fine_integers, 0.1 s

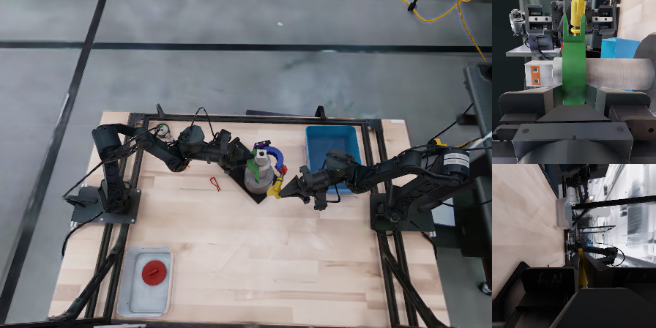R 7 -82 167, -34 93 -12, 3 14 99, 6. L 121 18 170, -12 -99 1, -1 0 -100, 24. Camera -297 23 1031, 42 1 -91, 3 -100 1
728,-8243,16722,2998,-21362,-18733,564,12054,1790,16960,-1225,-21469,21575,2390

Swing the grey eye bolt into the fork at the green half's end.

401,-7124,17149,2335,-21385,-19594,0,12080,1799,16961,-1212,-21451,21582,8
